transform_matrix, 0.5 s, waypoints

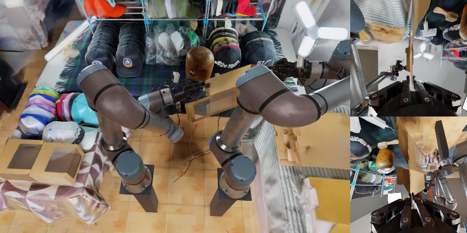R 418 -354 418, 22 95 -22, -97 23 2, 3. L 350 -84 377, 35 -93 8, 94 35 -3, 13. Camera -346 7 1198, 53 5 -85, 5 -100 -2
right matrix: -0.069 -0.973 0.219 0.418 -0.211 0.229 0.950 -0.354 -0.975 0.019 -0.222 0.418; gripper: 0.003
left matrix: 0.000 0.937 0.351 0.350 -0.090 0.349 -0.933 -0.084 -0.996 -0.031 0.084 0.377; gripper: 0.013

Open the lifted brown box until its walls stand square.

right matrix: -0.063 -0.979 0.195 0.419 -0.216 0.204 0.955 -0.355 -0.974 0.018 -0.224 0.419; gripper: 0.001
left matrix: -0.072 0.932 0.355 0.348 -0.118 0.346 -0.931 -0.085 -0.990 -0.109 0.085 0.378; gripper: 0.000
